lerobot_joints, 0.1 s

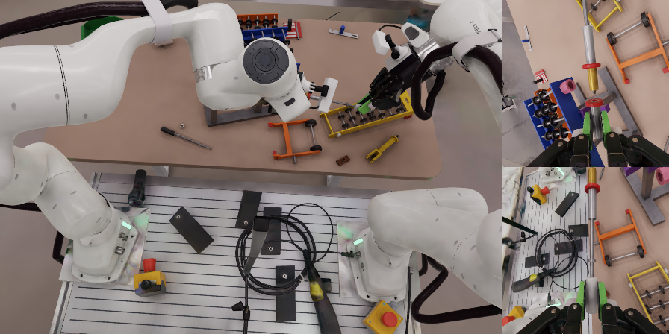R joints 8 -41 -11 -149 29 92 -85, 269 -288 229, -25 59 -77, 94 -4 -34, 14. L joints -41 -16 -24 -127 24 131 22, 282 -78 260, 48 -14 -87, -85 16 -50, 11. Camera -258 -27 1010, 40 1 -92, 6 -100 1
{"right_j1.pos": 8.2, "right_j2.pos": -41.4, "right_j3.pos": -11.3, "right_j4.pos": -148.8, "right_j5.pos": 28.8, "right_j6.pos": 91.9, "right_j7.pos": -85.3, "right_grip.pos": 17, "left_j1.pos": -41.3, "left_j2.pos": -15.7, "left_j3.pos": -23.9, "left_j4.pos": -126.6, "left_j5.pos": 23.8, "left_j6.pos": 130.9, "left_j7.pos": 22.5, "left_grip.pos": 13}

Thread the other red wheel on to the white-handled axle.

{"right_j1.pos": 8.2, "right_j2.pos": -41.4, "right_j3.pos": -11.3, "right_j4.pos": -148.8, "right_j5.pos": 28.8, "right_j6.pos": 91.9, "right_j7.pos": -85.3, "right_grip.pos": 0, "left_j1.pos": -41.4, "left_j2.pos": -16.1, "left_j3.pos": -23.4, "left_j4.pos": -127.5, "left_j5.pos": 23.1, "left_j6.pos": 132.1, "left_j7.pos": 22.9, "left_grip.pos": 0}
